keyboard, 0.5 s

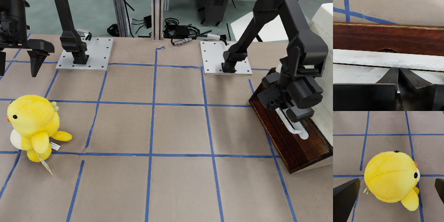R -407 404 386, -1 67 -74, -100 0 1, 86. L 432 527 374, 36 93 -2, -21 10 97, 0. Camera 690, 4 83 55, 100 -4 0

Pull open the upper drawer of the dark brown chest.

L> a1 f3
